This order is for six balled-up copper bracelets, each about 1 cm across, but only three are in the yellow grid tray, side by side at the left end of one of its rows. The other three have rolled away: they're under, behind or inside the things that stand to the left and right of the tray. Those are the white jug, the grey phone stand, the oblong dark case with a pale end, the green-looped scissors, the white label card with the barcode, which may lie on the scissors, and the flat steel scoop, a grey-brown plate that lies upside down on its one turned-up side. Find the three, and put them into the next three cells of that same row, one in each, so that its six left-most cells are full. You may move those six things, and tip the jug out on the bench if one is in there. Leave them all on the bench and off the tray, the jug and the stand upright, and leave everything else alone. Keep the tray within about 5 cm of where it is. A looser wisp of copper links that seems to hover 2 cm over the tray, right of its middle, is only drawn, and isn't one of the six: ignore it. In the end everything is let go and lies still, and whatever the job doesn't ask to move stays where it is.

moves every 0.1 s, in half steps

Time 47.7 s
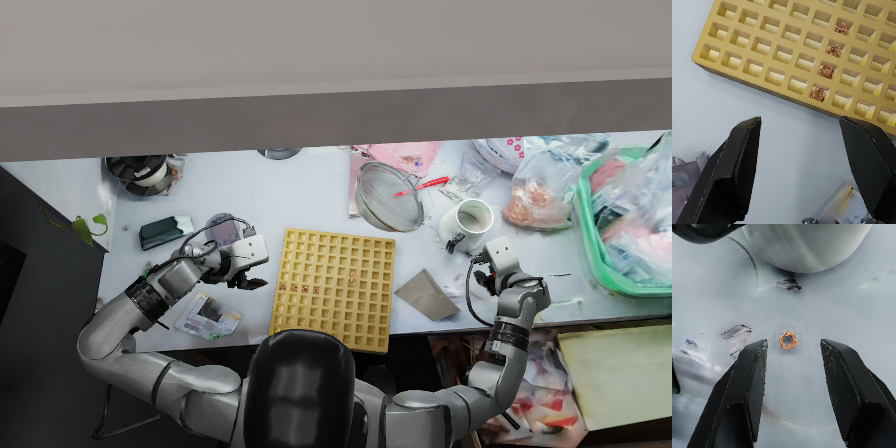C568 R578745325480584551592499539032e564703264 L466731320556582513523499403049e416683278

R491494507504496504500
R493494505
R493494505
R493494505
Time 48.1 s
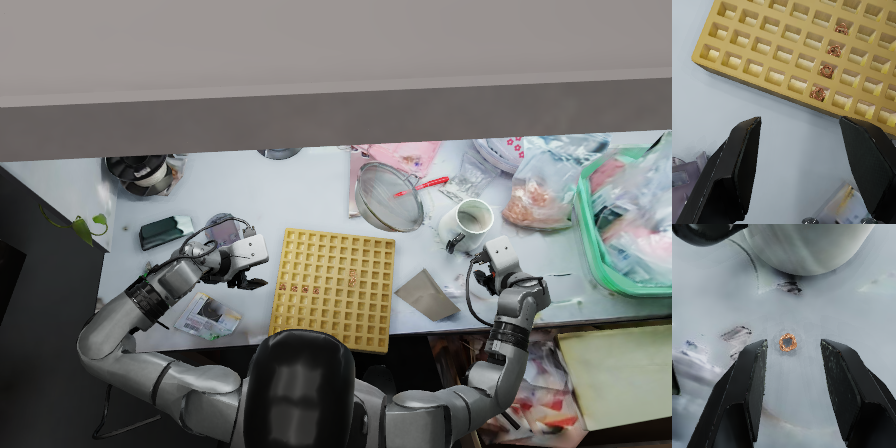C568 R578745325480584551592498539032e564703264 L466731320556582513523499403049e416683278

R493494505
R493494505
R493494505
R493494505
R493494505
R493500505
R493506505
R494520503
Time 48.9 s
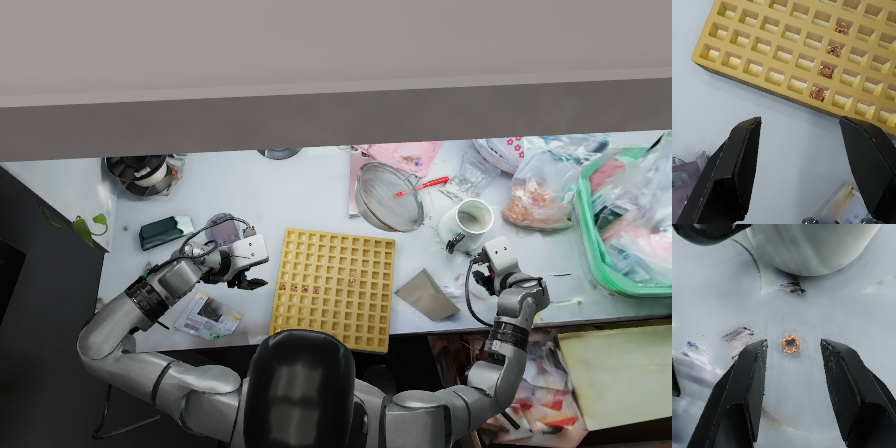C568 R577746325478583551592499540032e563704264 L466731320556582513523499403049e416683278

R496528502
R496528502
R498524502
R498514502
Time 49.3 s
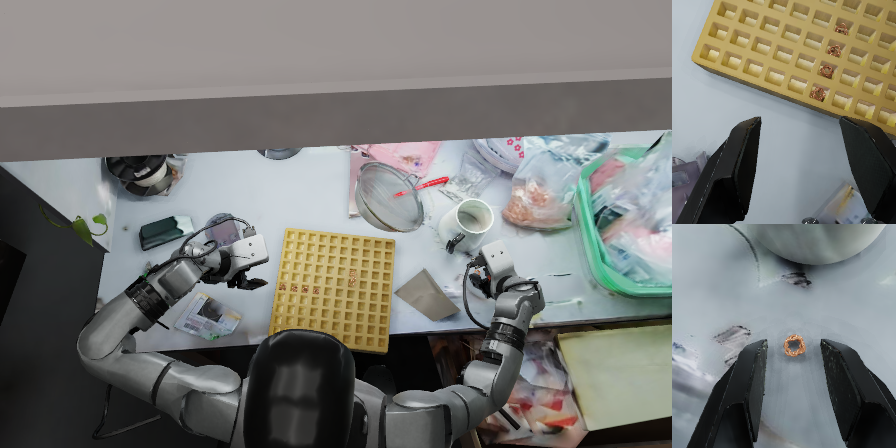C568 R577751325478583551592500540032e562705265 L466731320556582513523499403049e416683278

R498508502
R496502502
R496502500
R496502500
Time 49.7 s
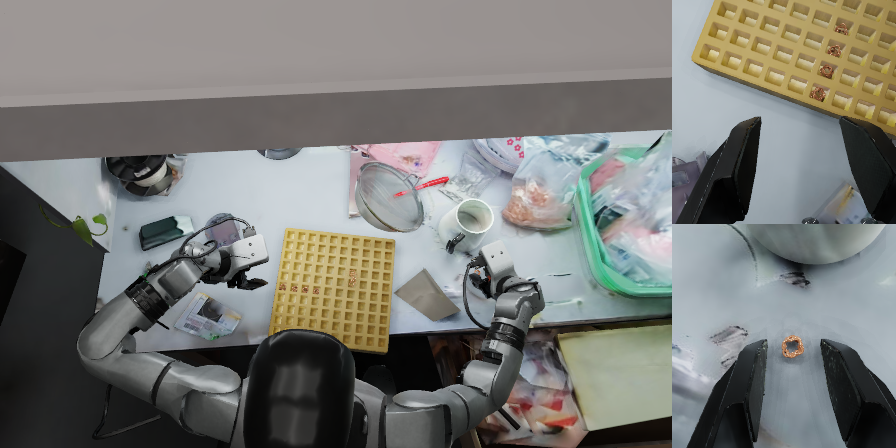C568 R577751326478583552592499540032e562705265 L466731320556582513523499403049e416683278

R496502500
R496502500
R496502500
R496502500
R496502500
R496502500
R496502500
R496502498
hold
R496502500
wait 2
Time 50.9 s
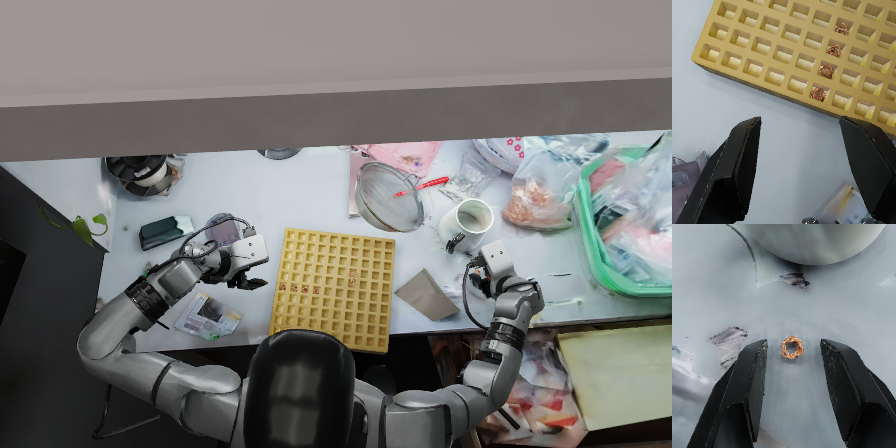C568 R577751326478583552592499540032e562705265 L466731320556582513523499403049e416683278

R496502498498500500475
R498502498498500500475
R498502498498500502485
R496502498
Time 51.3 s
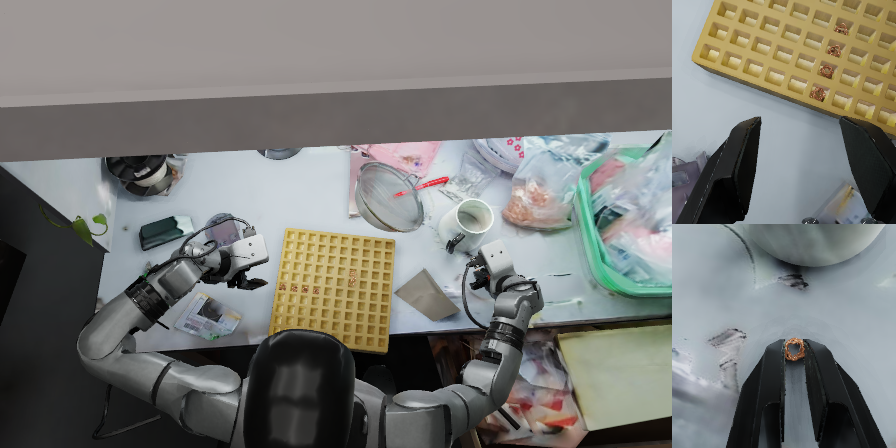C568 R577751326479583552592499540010e562705265 L466731320556582513523499403049e416683278

R498502498
R498502496
R498502496500500500505
R498502496
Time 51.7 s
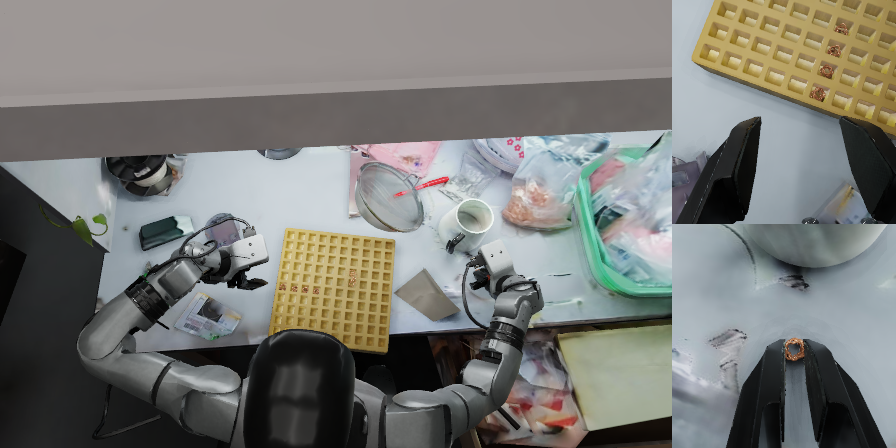C568 R577751326479583552592498540010e562705265 L466731320556582513523499403049e416683278

hold
hold
hold
hold
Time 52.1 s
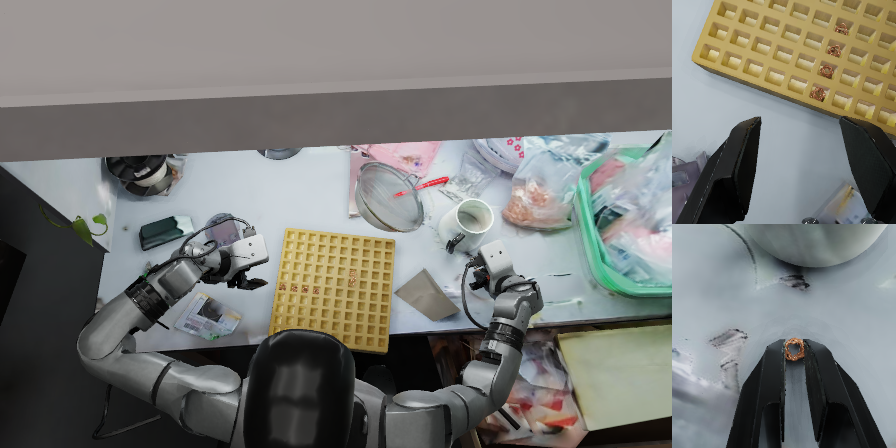C568 R577751326479582552592498540010e562705265 L466731320556582513523499403049e416683278

R498494498
R496488498
R479474496498494502500
R468458498502490500500
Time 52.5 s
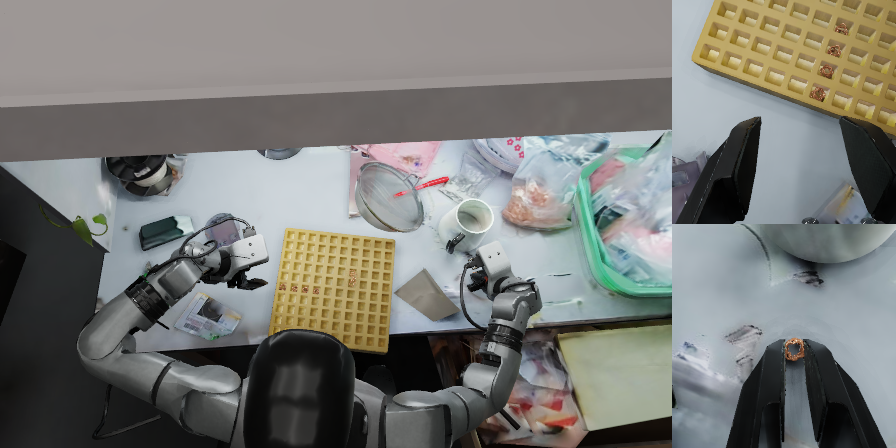C568 R574750324476583550591501541010e562706264 L466731320556582513523499403049e416683278

R439446497504482498500
R417442496506476497500
R394448492506470497500
R382454492506468497500
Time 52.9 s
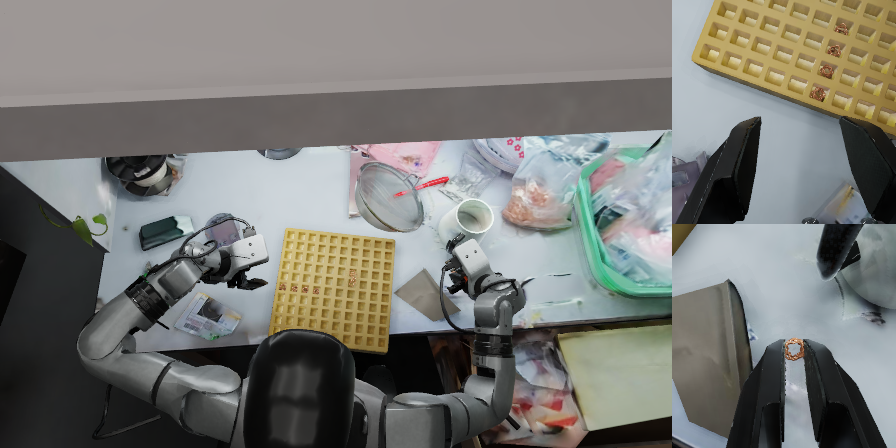C568 R559743322470583547585501553010e562707260 L466731320556582513523499403049e416683278

R376466488506468497500
R374476487504468500500
R376484487504468498500
R378490486505468495500
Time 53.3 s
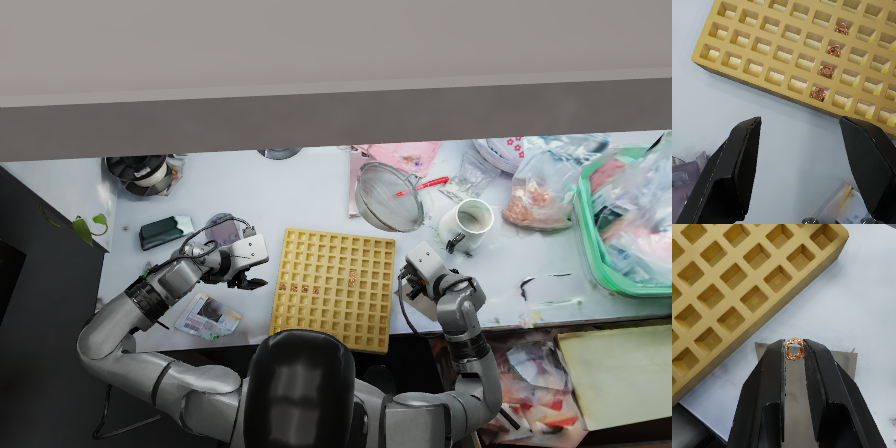C568 R535740319459582540572503569010e559710262 L466731320556582513523499403049e416683278

R378494486505468495500
R377494484505468495500
R380496486505470495500
R381498484504470496500
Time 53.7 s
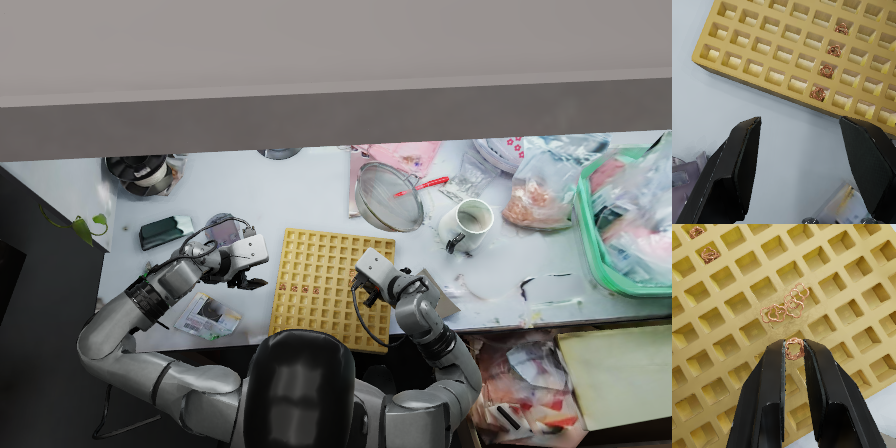C568 R512739316451581532557502582010e552712269 L466731320556582513523499403049e416683278

R398500488504474496500
R414500490505476495500
R443500495505484495500
R464500500504490496500
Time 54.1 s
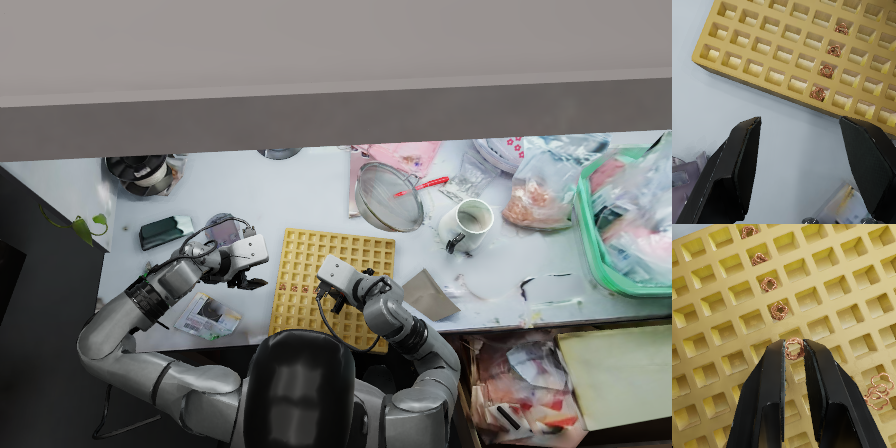C568 R497739313448581525545502589010e544713275 L466731320556582513523499403049e416683278

R485498506504496498500
R495498509
R501496510506500497500
R499494510506500499500
R499494510
R501494510506502499500
R501494510506500499500
R501494510506500499500
R499494510506500499500
R499494510506500499500
R499494510
R499494510
R499494510
R499496512
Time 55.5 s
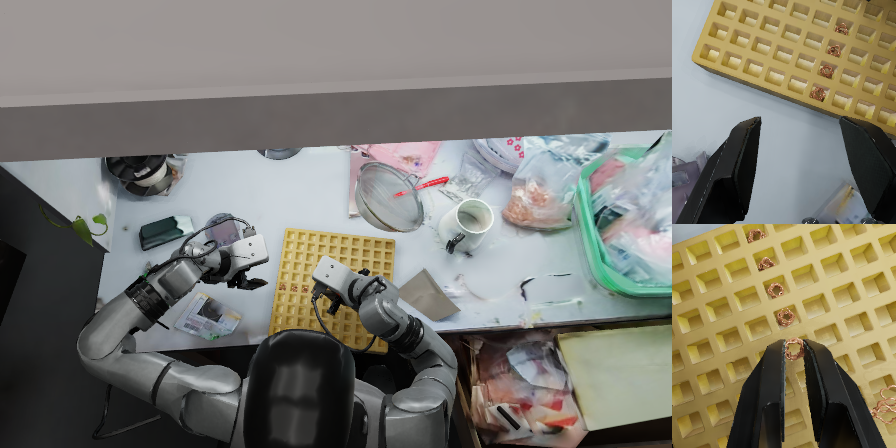C568 R496740313448582524544501590010e543713275 L466731320556582513523499403049e416683278

R499500510
R501508508
R501512506
R501514506
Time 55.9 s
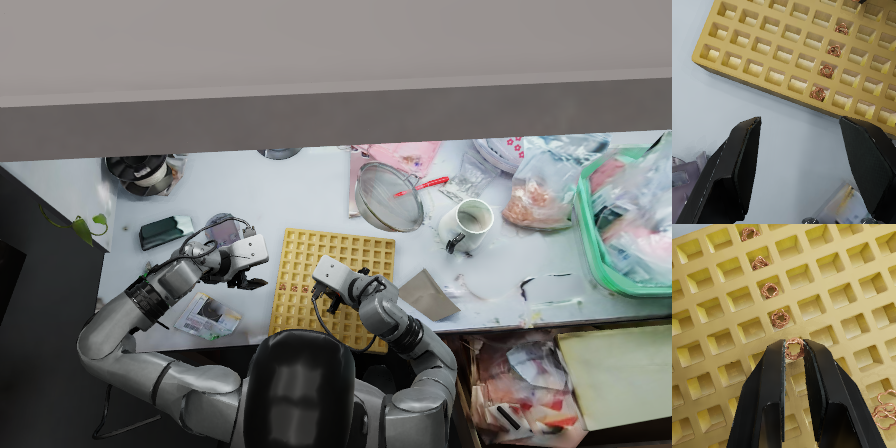C568 R496741314448582525544500590010e543714275 L466731320556582513523499403049e416683278

R501512506
R500508504
R500504502
hold
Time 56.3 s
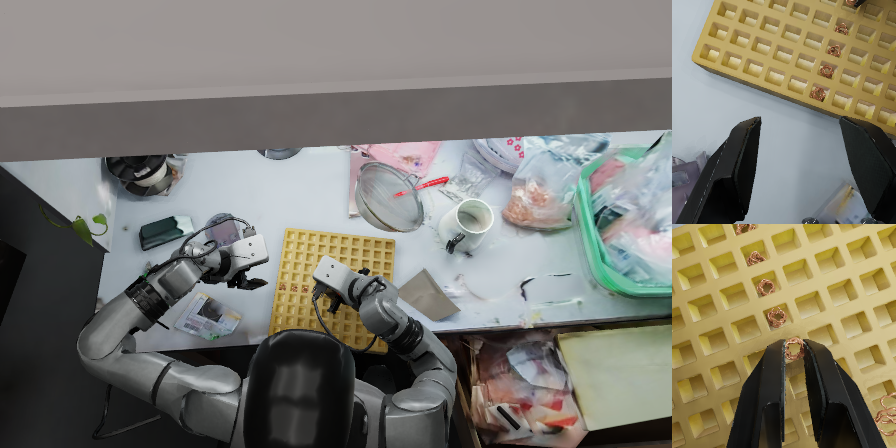C568 R496742314448582526544500590010e543715274 L466731320556582513523499403049e416683278

hold
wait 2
R498502498
R497504494
R498504496
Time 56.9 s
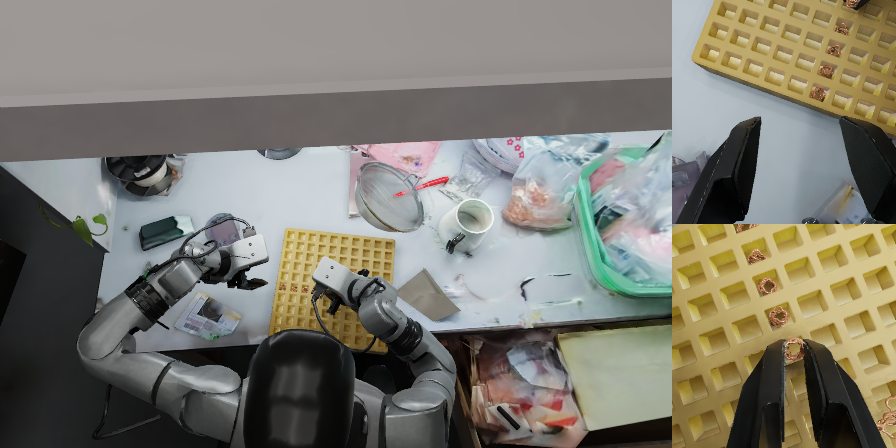C568 R496743314449582526545500589010e543715274 L466731320556582513523499403049e416683278

hold
hold
hold
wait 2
R500498500500500500514
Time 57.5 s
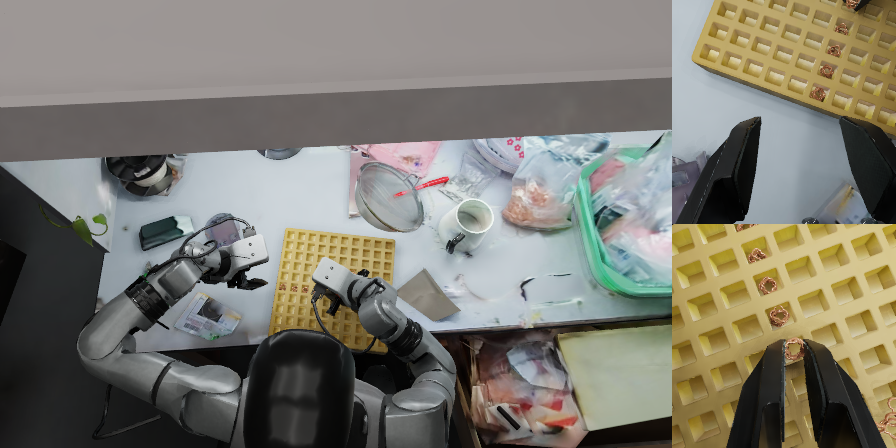C568 R496743314449582526545500590012e542715273 L466731320556582513523499403049e416683278

R500498500500500500513
R502488500500500500514
R504480500500500500507
R518472500500504500519
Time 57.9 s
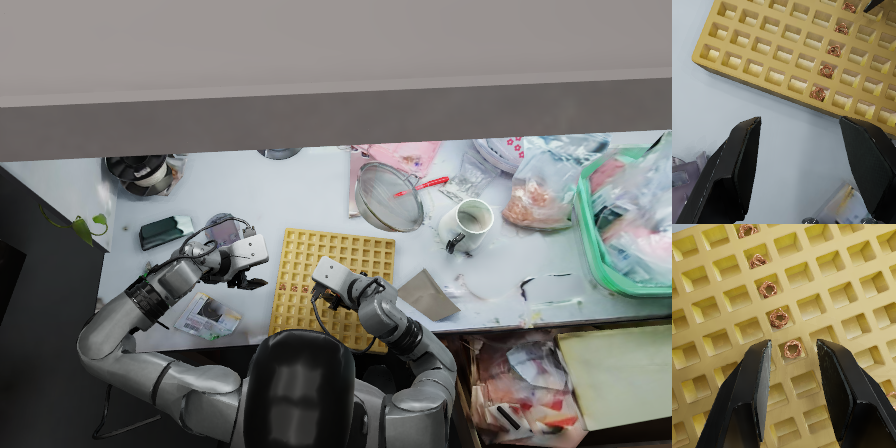C568 R497741314449582527545499589031e543714274 L466731320556582513523499403049e416683278

R536470498500508500516
R562474497498512502525
R580478497498516502517
R600490496498520502525
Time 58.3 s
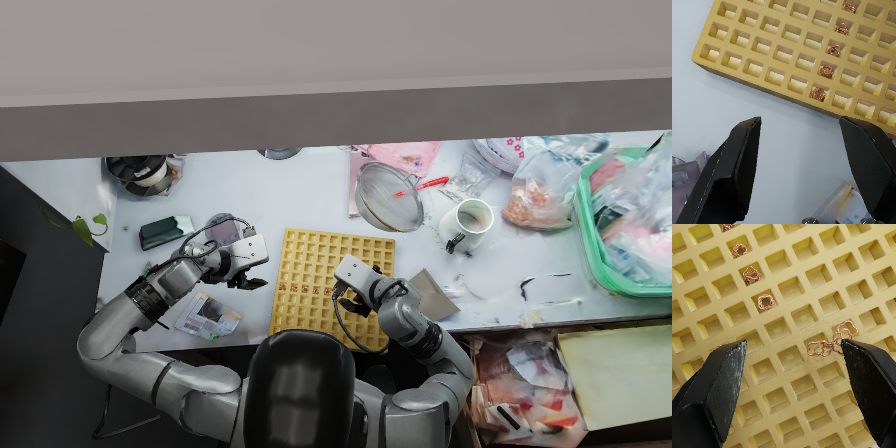C568 R509738313452583530553499585061e550712271 L466731320556582513523499403049e416683278

R608496497500520504517
R613500499502522504513
R613498503504522504506
R611500505504522504506
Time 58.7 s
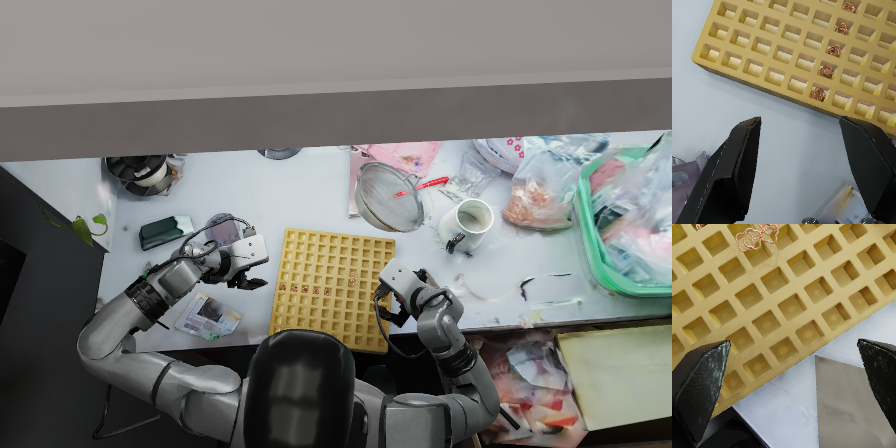C568 R529740312456582536564500577078e559711259 L466731320556582513523499403049e416683278

R611500505504522502500
R595500505502518502500
R583498504502516502500
R561498503500512502500
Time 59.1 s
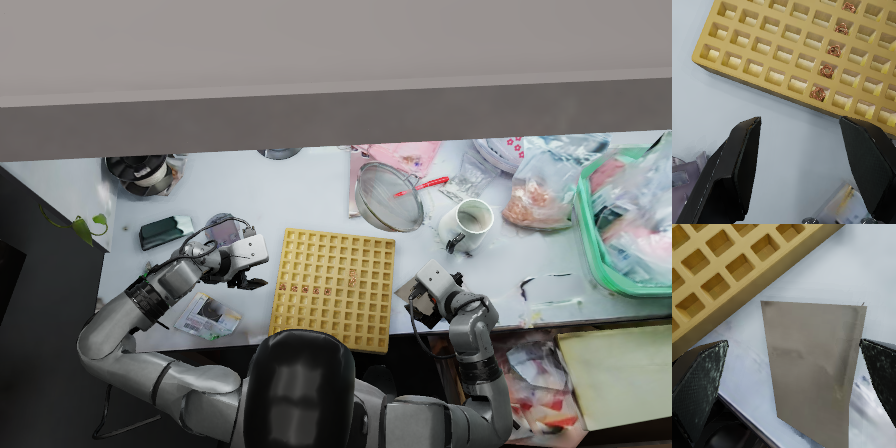C568 R544741312460582542571499570080e562709252 L466731320556582513523499403049e416683278

R544498501500508502500
R524498499
R514498498
R508498499
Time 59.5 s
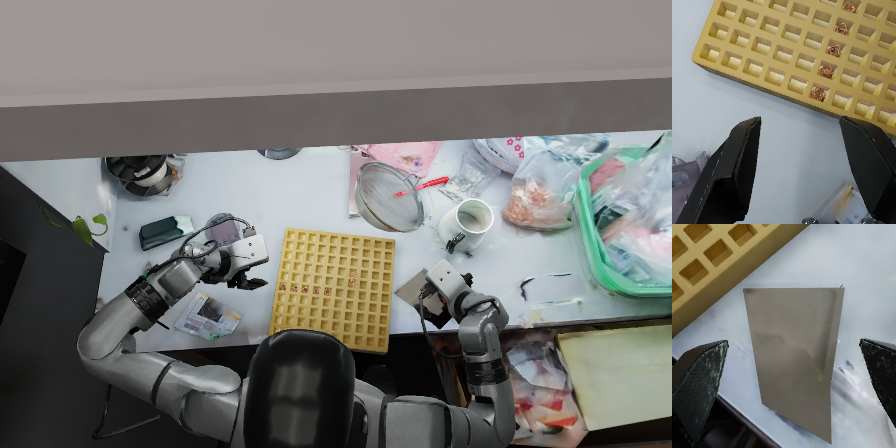C568 R548741312461581543573499569080e563708251 L466731320556582513523499403049e416683278

R508498497
R508498499
R508498497
R506498497
R506496497
R506496499
R506496499
R506496499
R506496499
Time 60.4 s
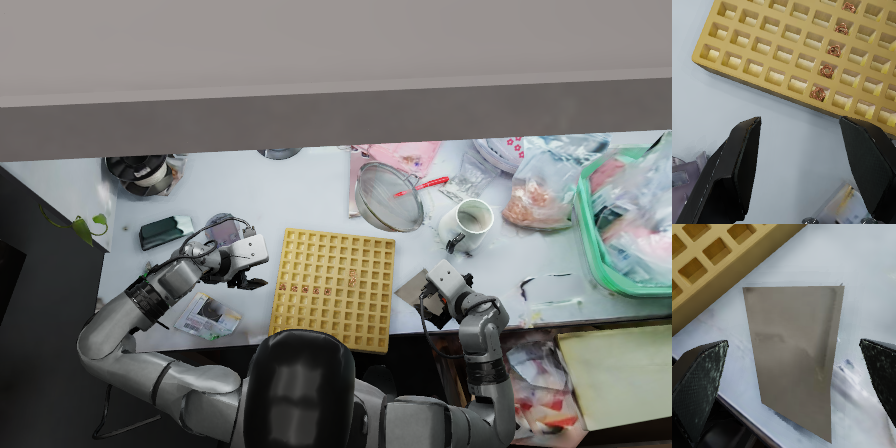C568 R548741312461582543573499569080e563708251 L466731320556582513523499403049e416683278

R506496499
R504498500
hold
hold
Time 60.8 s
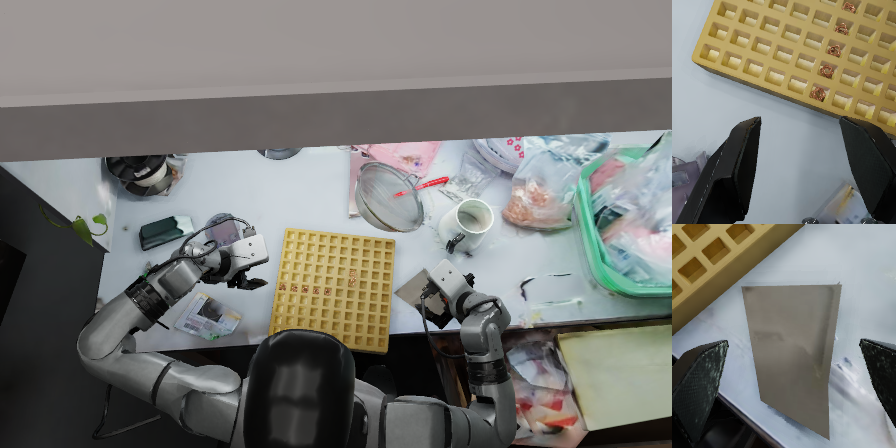C568 R549741312461581543573500568080e563708251 L466731320556582513523499403049e416683278

hold
R502506498
R500514498
R500526498
R498538500500502500500
R498542498
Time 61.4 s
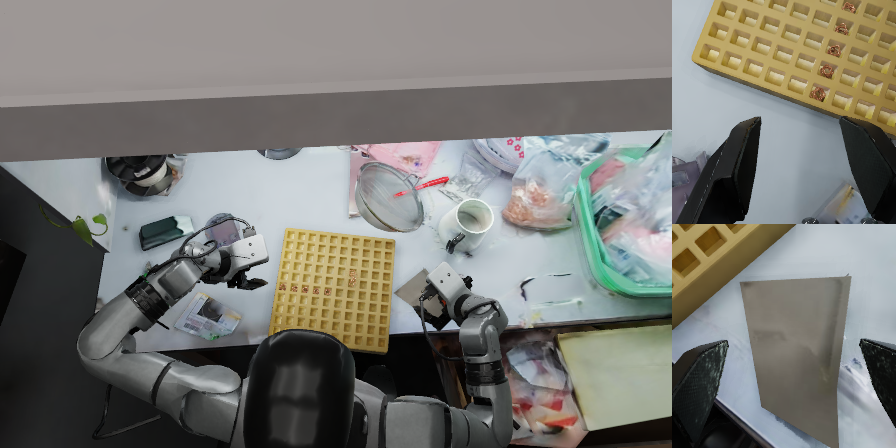C568 R548745312460581543574501568080e562709250 L466731320556582513523499403049e416683278

R500540498
R502534498
R500530500
R500522500
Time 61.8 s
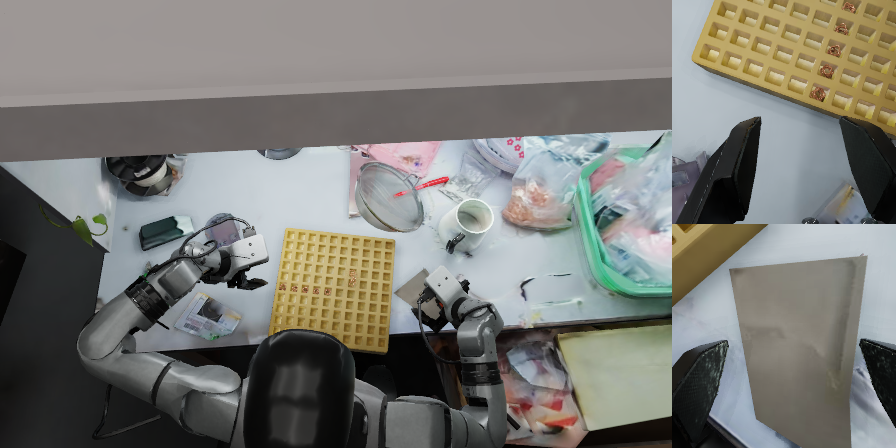C568 R548750312460581543574501567080e560711249 L466731320556582513523499403049e416683278

R500518498
R500510498
R498508498
R498506498500500498471
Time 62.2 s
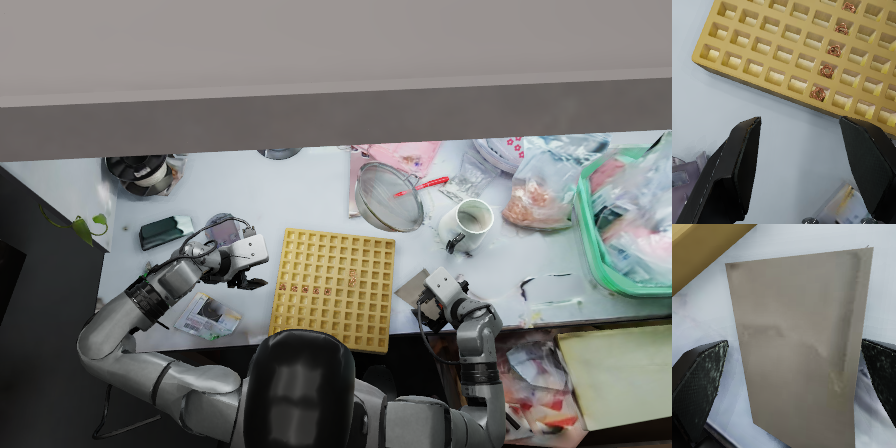C568 R549751312460581543574500567075e560711249 L466731320556582513523499403049e416683278

R498504498500500498471
R498504496500500498482
R498504496500500498483
R498504496500498498483
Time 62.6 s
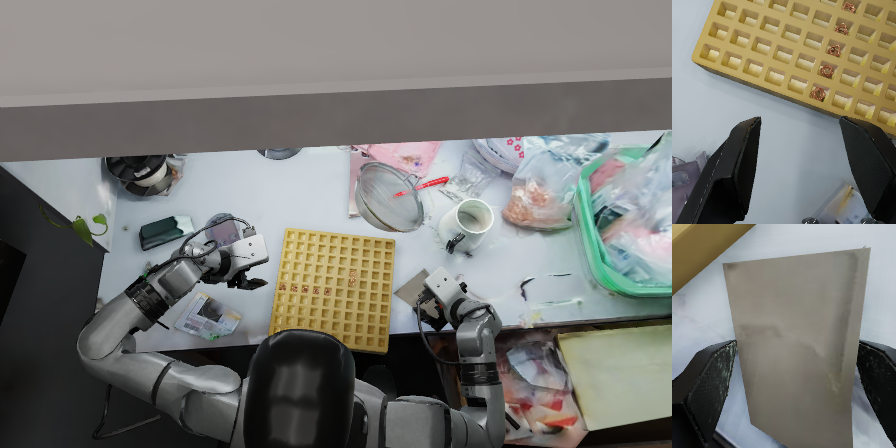C568 R549751312461581543574500567070e560711249 L466731320556582513523499403049e416683278

R498504498
R498504498
R498504496
R498504496
R498504498
R498504498
R498504496
R498504498
R498504498
R498504496
R498504498
R498504498
R498496496
R498486496
R510472501500504500490
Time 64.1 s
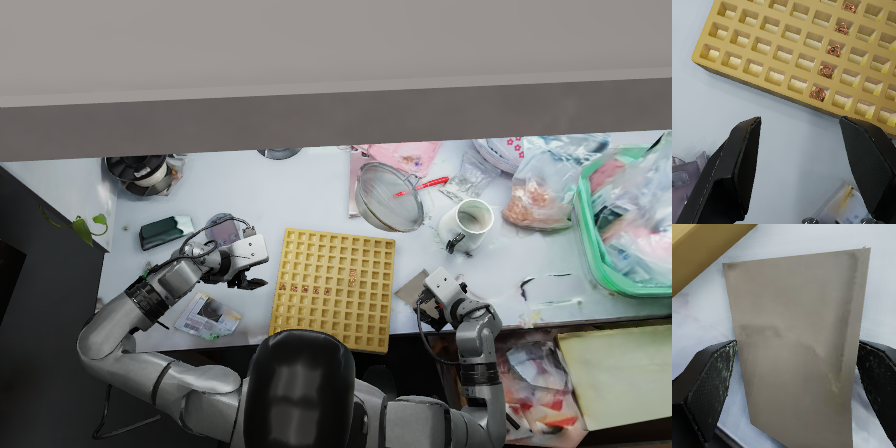C568 R549750312462582543574500567070e560711249 L466731320556582513523499403049e416683278

R523462505500510500490
R554470514502524500490
R577480517502534500490
R595496519500540502490
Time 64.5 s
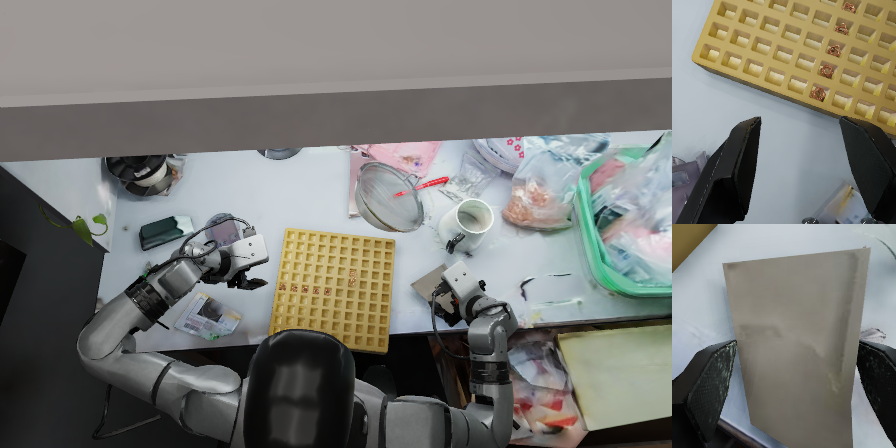C568 R558746314468582548583500555070e562709250 L466731320556582513523499403049e416683278

R601502518500542500490
R580512515502532500490
R560518511502522500490
R537522508502510498490
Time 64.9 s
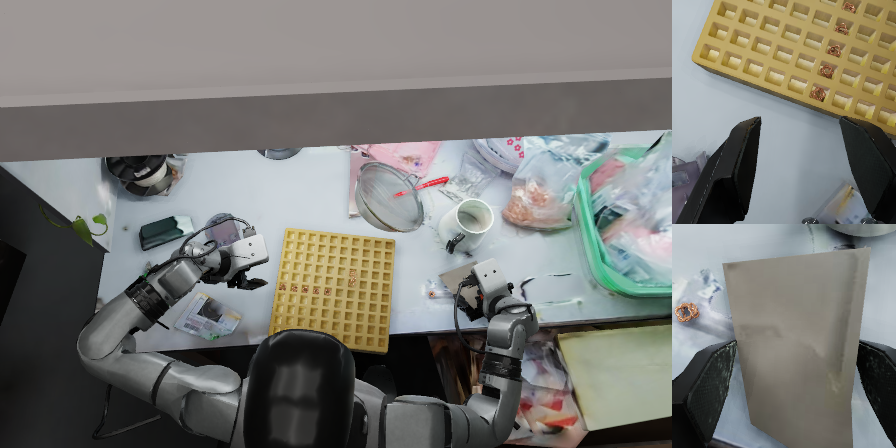C568 R571748316477582553592500539070e562709252 L466731320556582513523499403049e416683278

R521526506
R510522503
R506516503
R504508504
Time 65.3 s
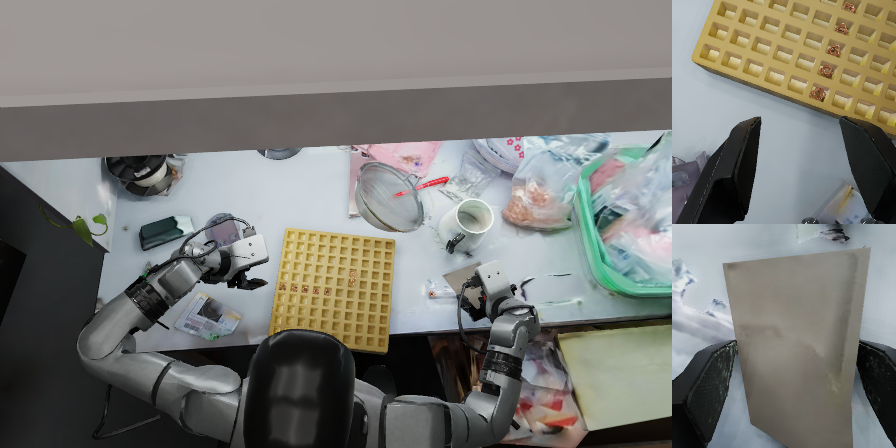C568 R574751316478581554592500538070e562709253 L466731320556582513523499403049e416683278

R500506502
R498506500
R498506498
R498506498
R498506498
R500506498
R500506498
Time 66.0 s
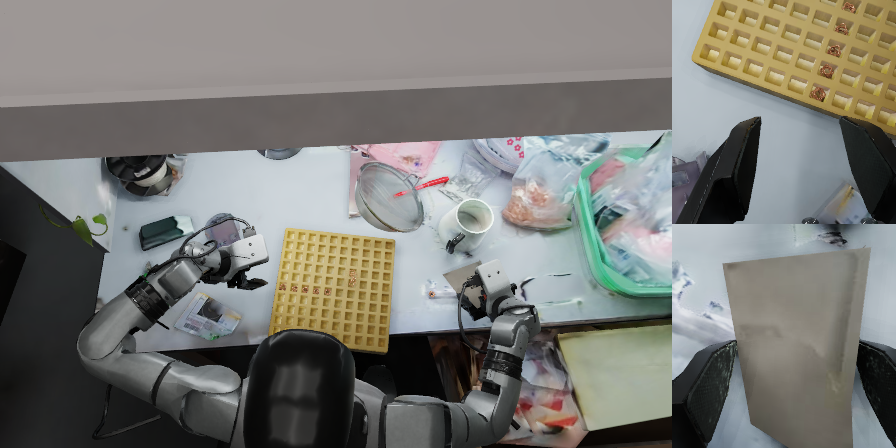C568 R574751317478581554592500539070e562709254 L466731320556582513523499403049e416683278

R498504498
R500504498
R500504498
R500506496
R500504496
R500504496498500500514
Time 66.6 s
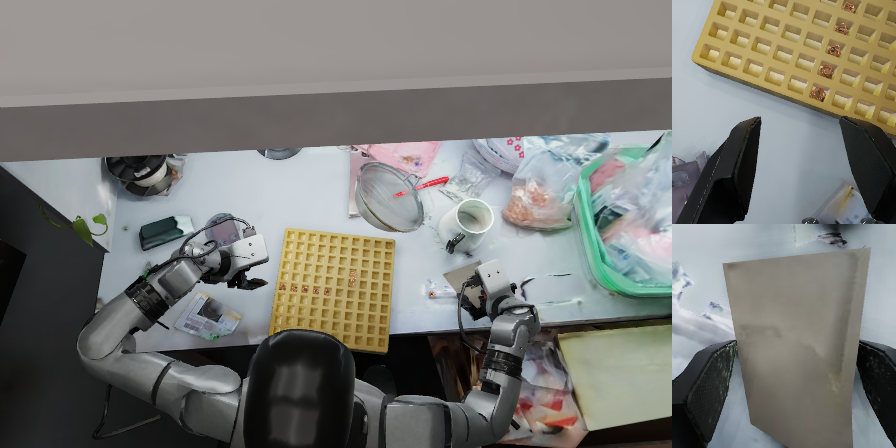C568 R574751317478581554592500539070e562709254 L466731320556582513523499403049e416683278

R500504496498500500512
R500494498498500500510
R500484498
R485468496498498498465
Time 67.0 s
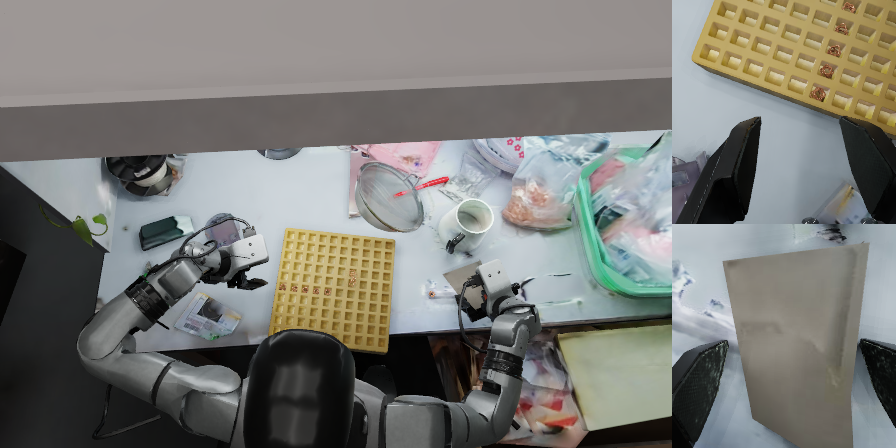C568 R574750316478582553593500538074e562709253 L466731320556582513523499403049e416683278

R472452499500492498465
R443456495500486498462
R420466491500480500479
R404486489498476500490
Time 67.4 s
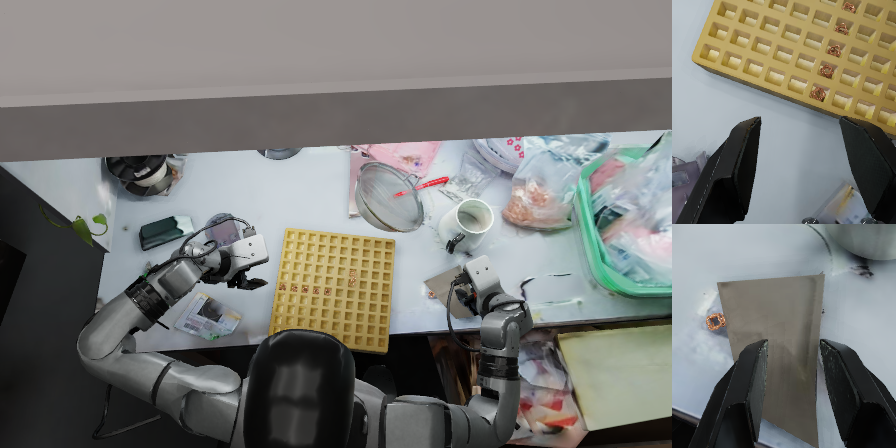C568 R564744315475582551589499545031e563708252 L466731320556582513523499403049e416683278

R402498491498476500500
R425504493498482500500
R449504494500486498500
R477502497500492498500
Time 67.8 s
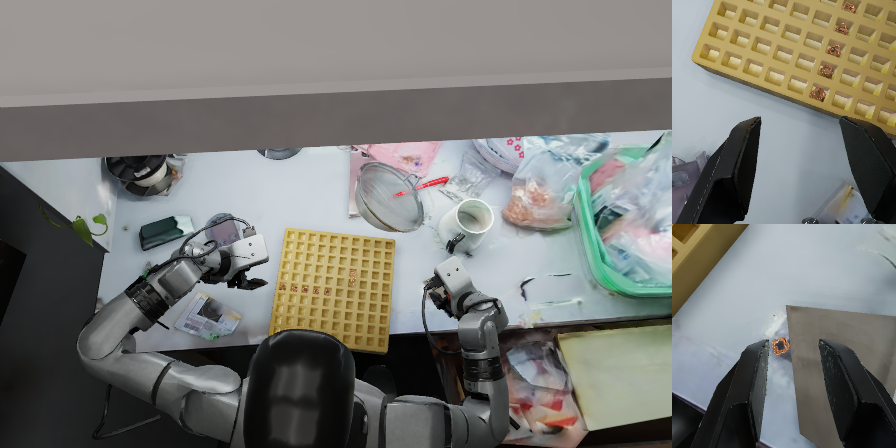C568 R552744314469582547584501554030e561710252 L466731320556582513523499403049e416683278

R490502497
hold
hold
hold
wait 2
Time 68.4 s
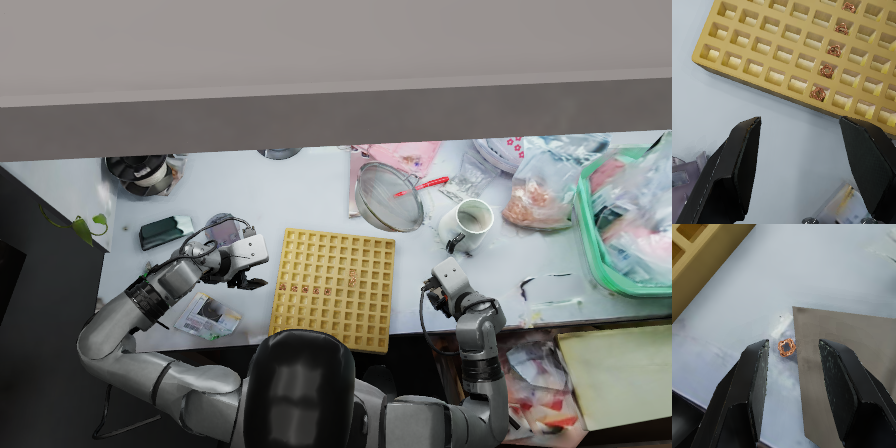C568 R551744314468583547583500555030e561710252 L466731320556582513523499403049e416683278

hold
hold
R500506500
R498512500
R498524498
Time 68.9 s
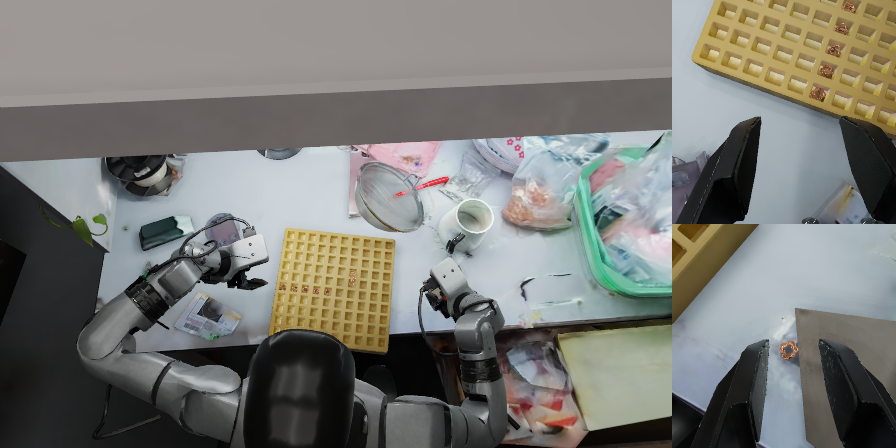C568 R551745314468582547583500556030e560711251 L466731320556582513523499403049e416683278

R498534496
R500534496
R500528498
R502518498
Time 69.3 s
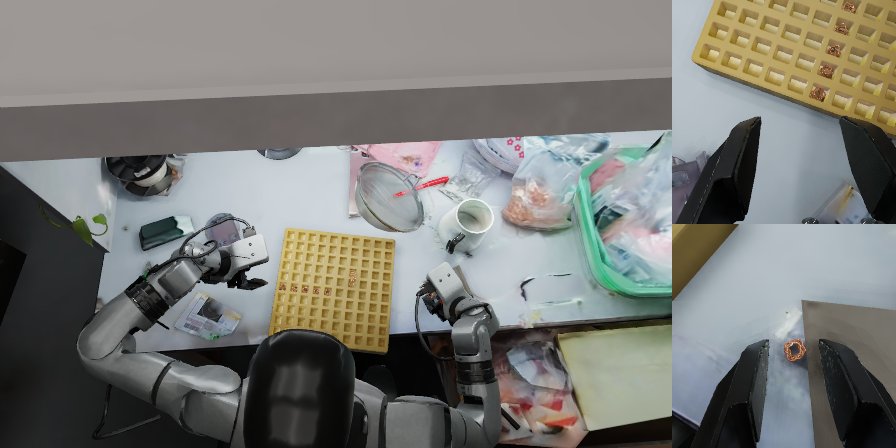C568 R550750314468582548583500556030e559712250 L466731320556582513523499403049e416683278

R502512498
R502512496498502500477
R501512494496504500477
R502508496496502500488
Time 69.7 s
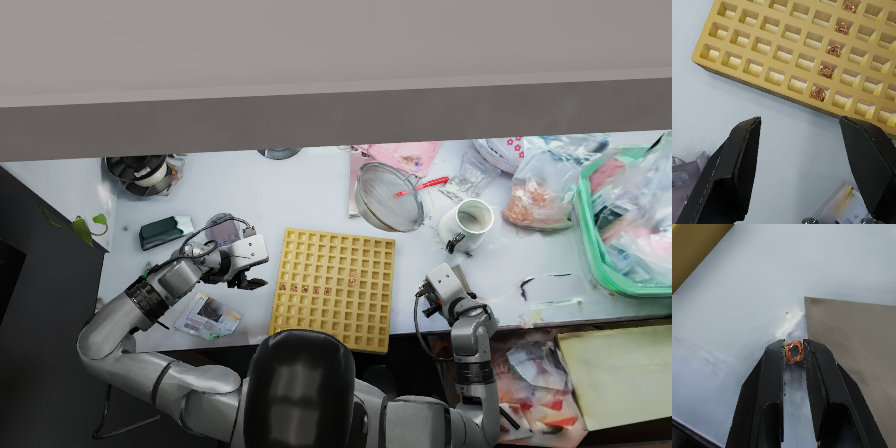C568 R550751314468582548583499556011e558713250 L466731320556582513523499403049e416683278

R502504498
R502504498
R502504498
R502504498498502500505
R504504496
R502504496
R502504498
R502504498
R502504496
R502504496
R502504498
R502504498
R502504496
R502504496
R502496496
R500488496
R482468498498492500500
